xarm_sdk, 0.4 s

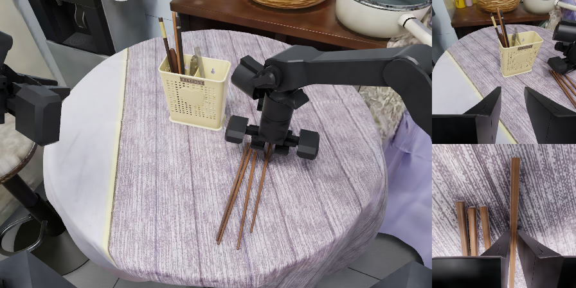R 311 -105 13, 0 0 -100, -25 -97 0, 5. L 234 239 267, 74 -45 -50, -52 -86 0, 24. Camera -95 2 550, 63 1 -77, 2 -100 1
right.set_servo_cartesian([310.6, -105.4, 12.5, -179.9, 0.1, -14.3])
right.set_gripper_position(51)
left.set_servo_cartesian([234.1, 239.3, 266.6, -179.7, -60.0, -31.3])
left.set_gripper_position(235)

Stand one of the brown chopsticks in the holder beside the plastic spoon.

right.set_servo_cartesian([310.5, -105.3, 24.7, -180.0, 0.1, -14.3])
right.set_gripper_position(0)
left.set_servo_cartesian([234.2, 239.4, 266.8, -179.7, -60.0, -31.3])
left.set_gripper_position(239)
